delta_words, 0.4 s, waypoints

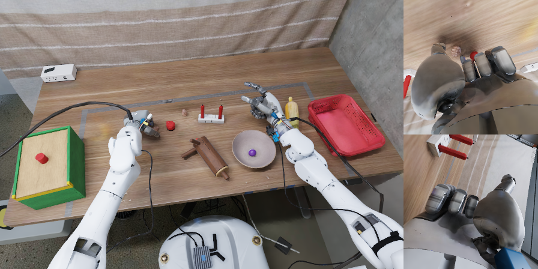R 155 686 620, -97 -6 25, -22 -35 -91, 95, tips -63 -111 233, -62 -224 231, -20 -142 134, 1 -143 131, 21 -149 124. L -194 829 556, 12 99 6, -50 0 87, 47, tips -69 137 220, -69 195 221, -32 149 122, -11 150 120, 9 157 113. Camera 850, 0 84 54, 100 0 0

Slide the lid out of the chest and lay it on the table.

L up 85 tipaway 1 open 25t496490500i495513500
